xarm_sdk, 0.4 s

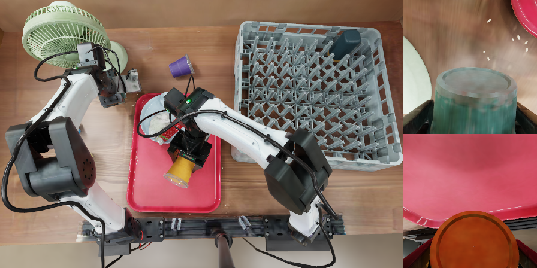R 184 82 107, -47 28 -84, -46 -89 -4, 57. L 445 321 72, 35 9 -93, -90 -25 -36, 61. Camera 65 30 783, 30 0 -96, -2 -100 -1
right.set_servo_cartesian([184.5, 81.6, 106.9, -177.1, 32.8, -25.6])
right.set_gripper_position(517)
left.set_servo_cartesian([444.8, 321.2, 71.8, -158.8, -0.6, -74.4])
left.set_gripper_position(550)

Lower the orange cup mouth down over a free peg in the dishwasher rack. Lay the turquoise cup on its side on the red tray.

right.set_servo_cartesian([239.3, 15.5, 186.6, -161.3, 8.8, -17.0])
right.set_gripper_position(498)
left.set_servo_cartesian([365.0, 254.6, 107.6, -162.4, -8.8, -67.0])
left.set_gripper_position(536)
